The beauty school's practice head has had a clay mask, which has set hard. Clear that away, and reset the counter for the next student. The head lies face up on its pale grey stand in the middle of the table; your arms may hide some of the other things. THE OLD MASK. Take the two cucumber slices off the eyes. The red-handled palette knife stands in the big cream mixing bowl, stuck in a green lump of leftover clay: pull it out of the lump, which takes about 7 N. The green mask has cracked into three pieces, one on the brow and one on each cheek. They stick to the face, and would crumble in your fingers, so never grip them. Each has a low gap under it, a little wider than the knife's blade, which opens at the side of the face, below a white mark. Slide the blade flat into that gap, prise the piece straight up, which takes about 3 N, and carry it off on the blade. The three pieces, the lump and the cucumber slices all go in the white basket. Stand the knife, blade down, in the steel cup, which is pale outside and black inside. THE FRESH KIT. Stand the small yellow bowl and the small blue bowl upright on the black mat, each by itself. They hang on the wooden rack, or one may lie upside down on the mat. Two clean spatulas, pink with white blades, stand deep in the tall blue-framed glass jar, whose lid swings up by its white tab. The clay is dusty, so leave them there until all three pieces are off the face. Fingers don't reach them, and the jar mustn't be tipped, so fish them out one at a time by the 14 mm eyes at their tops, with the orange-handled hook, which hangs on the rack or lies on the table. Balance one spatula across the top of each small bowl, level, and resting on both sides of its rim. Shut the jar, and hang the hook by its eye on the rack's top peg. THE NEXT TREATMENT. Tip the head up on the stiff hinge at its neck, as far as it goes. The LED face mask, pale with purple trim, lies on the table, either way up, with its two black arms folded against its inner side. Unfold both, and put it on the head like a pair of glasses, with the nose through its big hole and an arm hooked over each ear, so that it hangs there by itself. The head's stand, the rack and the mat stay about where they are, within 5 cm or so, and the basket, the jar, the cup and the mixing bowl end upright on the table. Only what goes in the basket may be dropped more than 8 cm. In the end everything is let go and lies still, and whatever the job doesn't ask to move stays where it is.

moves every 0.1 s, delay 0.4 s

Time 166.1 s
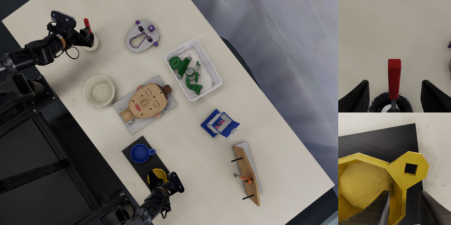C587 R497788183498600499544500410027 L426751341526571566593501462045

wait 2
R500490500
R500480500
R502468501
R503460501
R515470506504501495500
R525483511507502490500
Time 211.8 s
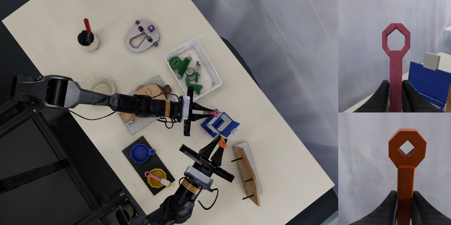C587 R543692237554493584584502446011 L541732257599513492491508401009

R513538477497512504490 L470521472503509517491
R514539477497512505490 L468521473503509517491
R514541477497512505490 L466520475503509517491
R514543477496512505490 L465520476503509517491
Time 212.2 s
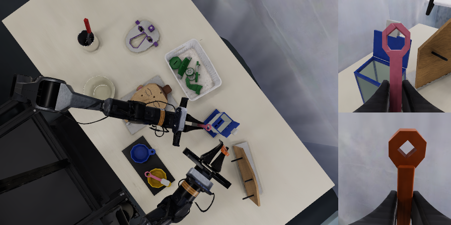C587 R547705230565500576576503435011 L532740246592534482479506402009

R514542478496512505490 L463519478503509516491
R513541478497511504490 L462518480504508516491
R513540478497511504490 L462519481504507517491
R513540477497512504490 L462521482505507517491
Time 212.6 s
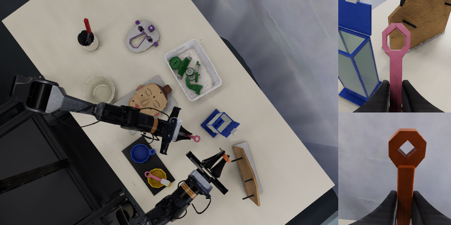C587 R550717223573506568568504426011 L521745237582551475469504405009

R513539477497512504490 L463524484506505517491
R512539476497512504490 L463527486507504518491
R512539477497512503490 L464530488508502519491
R512540476497512503490 L465531491509500519491
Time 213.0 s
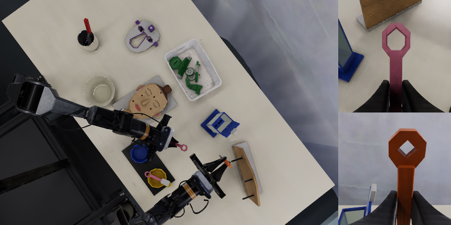C587 R553729216580513558559504419011 L509750230570565470460500408009

R512540476496512503490 L466531492510499519491
R511539475496512504490 L467531493510499519491
R511539475496512504490 L468532493511499519491
R510539474496512504490 L467533493511499519491
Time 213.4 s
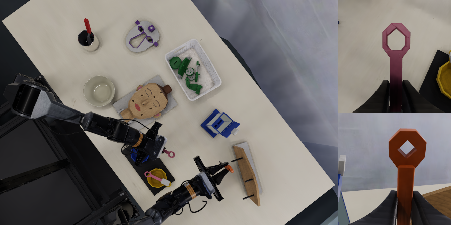C587 R556741210586519548548504412011 L497758225555579473457499410009

R510538474496512503490 L469532494510499517491
R509535476496511503490 L473530495509500515491
R507528480496509502490 L481524497507499512491
R503517485497506501490 L489522500505499508491
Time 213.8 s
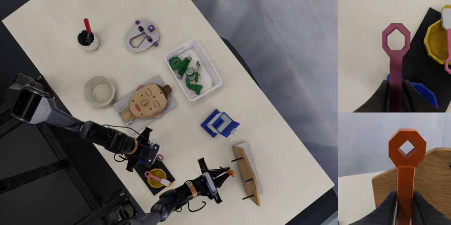C587 R559752205589525539539503408011 L487766222540590480458499409009

R502507490498504499490 L494521501504499505491
R501503493 L497520502504500503491
R500503494 L497519502503500503491
R500503495 L498518502503500502491
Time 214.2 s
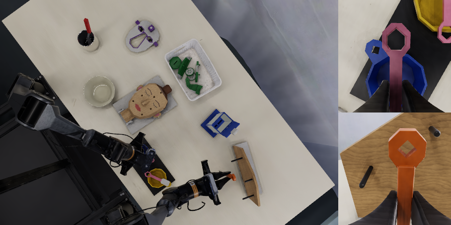C587 R561762199591530529530501405011 L479774220526596487458499409009

R499503495 L499514502
R499503496 L499514502
R499503497 L499515503
R499502498 L499517503
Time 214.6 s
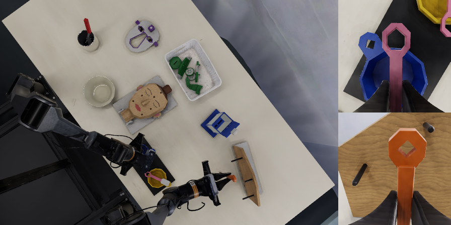C587 R562762198592529527528501404011 L477778219523597489458499409009

L499517503
L500514503
L500511503
L500509503
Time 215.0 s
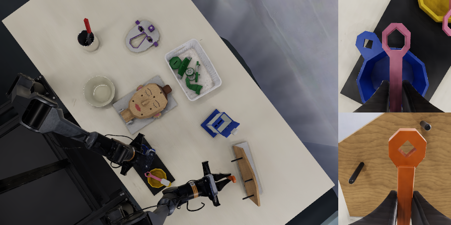C587 R561763197592529526528499404011 L477780219523597489458500409009

L499508503
L499508503
L499508503
L499507503
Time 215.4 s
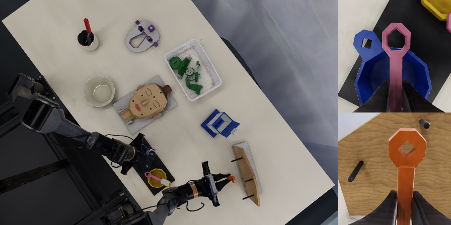C587 R561763197592529526527499404011 L477782219523597489458500409009

L499504502
L500502501
hold
hold
hold
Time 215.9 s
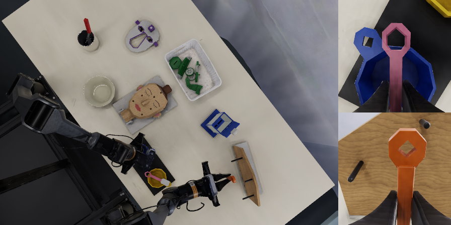C587 R561763197592529526527499404011 L477784220522597491458501409009

hold
R506498496 L500502500
R511496493 L499504499
R514495493 L499505499
R513495497500497500490 L498505500
R508497501500497500490 L498504500
R507498503 L499504500
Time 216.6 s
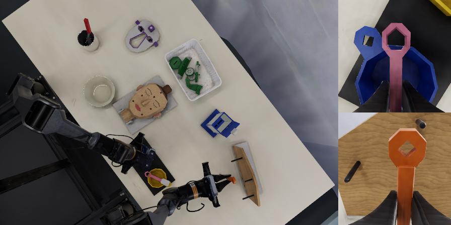C587 R562763195593529524526499403011 L477784220522597491458501409009

R508498505 L499505500
R510499504 L499506500
R510501505 L499505501
R510502506 L500503501
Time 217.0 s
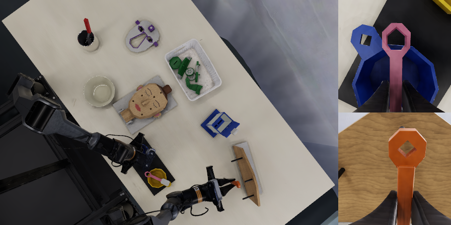C587 R565762193593529525526498404011 L476786220522597491458501409009

R507502506
R505502505
R503501504
R502501504
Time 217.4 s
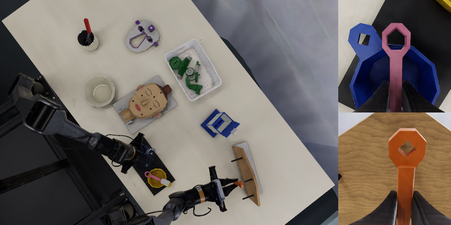C587 R568761193593528525527498404011 L476787220522597491458501409009

R502501504
R502501504
R501500503
R501500502
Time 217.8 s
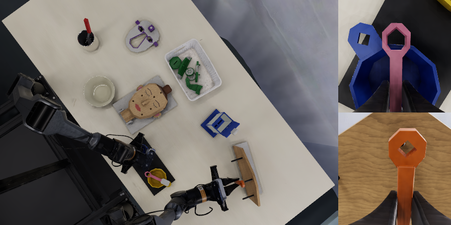C587 R569762193593529525527498404011 L476787220522597491458501409009

hold
hold
hold
hold
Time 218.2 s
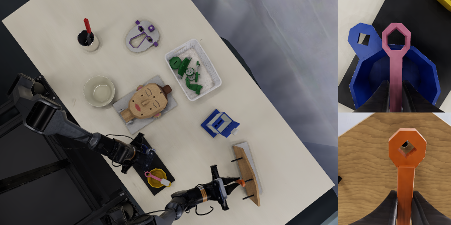C587 R569762194592529526528499404011 L476787220522597491458501409009

R501500501
R503501501
R505501502
R506502502
R507502502
R508502502
R506501502
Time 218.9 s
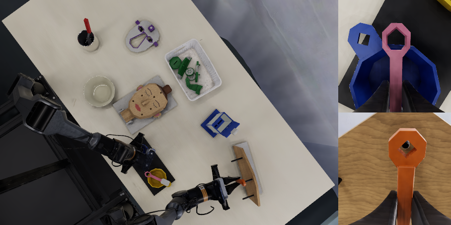C587 R570762195592529526528499404011 L476787220522597491458501409009

R507501502
R507501502
R506501502
R503501501
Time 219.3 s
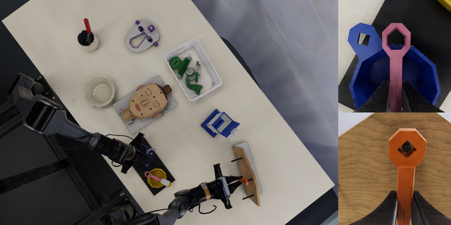C587 R573763196592529526528499404011 L476787220522597491458501409009

hold
hold
hold
hold
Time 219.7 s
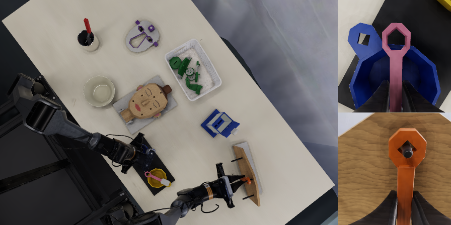C587 R574763196592529526528499404011 L476787220522597491458501409009

R500500500500500500529 L500500500500500500521
R500500500500500500529 L500500500500500500521
R500500500500500500521 L500500499500500500515
hold
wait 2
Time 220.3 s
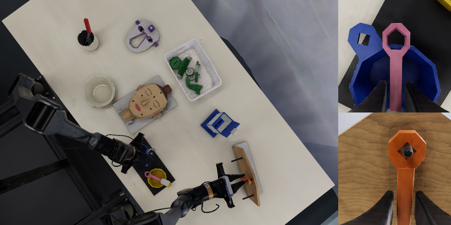C587 R574763196592529526528499404035 L476787220522597491458501409028

hold
hold
hold
R492497497 L499488501
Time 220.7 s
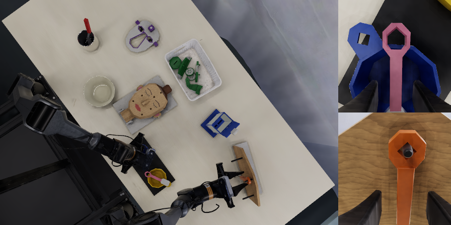C587 R574763196592529526528499404039 L476787220522597491458501409029

R483495495 L497477501
R471489493 L496468502
R465484492500499500500 L497461501
R471473501499496501500 L499470500
R479466509498494503500 L500481500
R487463515495493506500 L500490500
R492463517493493507500 L500493500
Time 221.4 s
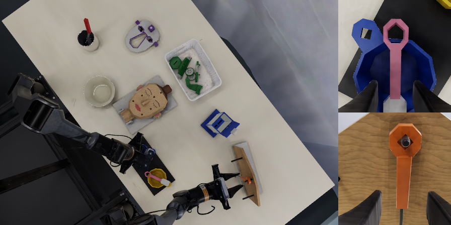C587 R567761194591531526528499404039 L475781220521597491458501409029

R499468518490494510500 L500493500
R504474516487496512500 L501493500
R500478522489493513500 L501493500
R493480530493489514500 L501495500
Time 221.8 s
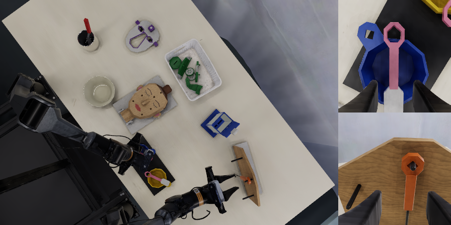C587 R563749197588536530533498406039 L475778220521597491458501409029

R486478535497486513500 L500497500
R482477535497484511500
R480476534498484509500
R480478532500485507500
